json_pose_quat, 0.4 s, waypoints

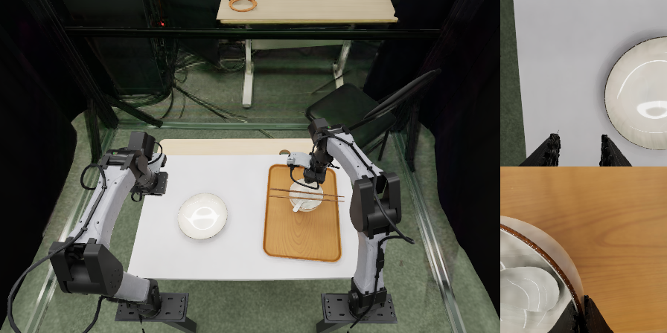R 390 -189 109, -1 18 -98, 96 -26 -6, 5. L 305 301 195, 24 2 -97, -5 -100 -4, 28. Camera -142 -13 979, 56 3 -83, 1 -100 -3
{"right": {"position": [0.390, -0.189, 0.109], "rotation": [0.077, -0.791, -0.604, -0.051], "gripper": 0.005}, "left": {"position": [0.305, 0.301, 0.195], "rotation": [0.015, -0.992, 0.027, -0.122], "gripper": 0.028}}

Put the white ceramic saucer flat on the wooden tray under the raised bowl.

{"right": {"position": [0.390, -0.288, 0.153], "rotation": [0.076, -0.792, -0.604, -0.053], "gripper": 0.000}, "left": {"position": [0.246, 0.219, 0.149], "rotation": [0.147, -0.950, 0.254, -0.103]}}
